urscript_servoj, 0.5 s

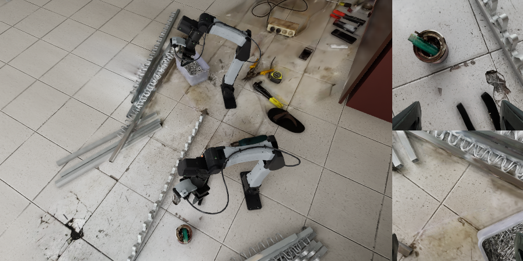R joints -13 77 99 -83 -7 -12, 278 -356 305, 49 1 -87, 1 -100 -1, 98. L joints 5 81 85 -69 -15 -25, 313 381 237, 39 29 -87, 56 -83 -3, 67. Camera 325 724 1282, -6 -53 -85, -99 11 0
servoj([-0.2330, 1.3468, 1.7226, -1.4528, -0.1205, -0.2091]) # right
rq_move(0) # right
servoj([0.0864, 1.4065, 1.4752, -1.1988, -0.2581, -0.4444]) # left
rq_move(82) # left

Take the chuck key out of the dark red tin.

servoj([0.0603, 1.5929, 1.4880, -1.1561, -0.5057, -0.9300]) # left
rq_move(124) # left
